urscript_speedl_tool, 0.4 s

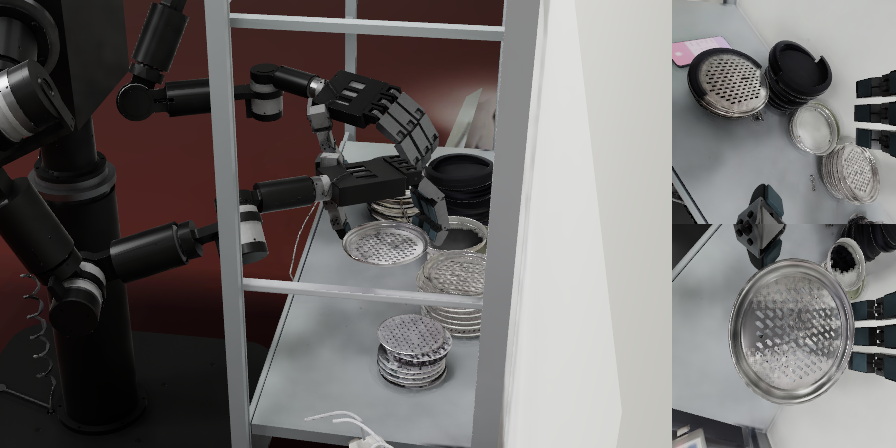R 67 962 1667, -1 100 0, -97 -1 26, 95, tips -105 -39 145, -148 -158 133, -125 -181 132, -97 -198 125. L 68 967 1948, 18 96 19, 98 -18 -1, 114, tips -112 42 144, -161 174 130, -136 197 130, -109 215 122. Camera 1183, 0 49 87, 100 0 0

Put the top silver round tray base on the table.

speedl(in_tool([0.000, 0.000, 0.000, 0.00, 0.00, 0.00]), a=5) # right
rq_move(47) # right
set_thumb([0.000, 0.000, 0.000]) # right
set_index([0.000, 0.000, 0.000]) # right
set_middle([0.000, 0.000, 0.000]) # right
set_ring([0.000, 0.000, 0.000]) # right
speedl(in_tool([-0.150, 0.108, 0.085, 0.42, -0.23, -0.55]), a=5) # left
rq_move(0) # left
set_thumb([0.000, 0.000, 0.000]) # left
set_index([0.000, 0.000, 0.000]) # left
set_middle([0.000, 0.000, 0.000]) # left
set_ring([0.000, 0.000, 0.000]) # left
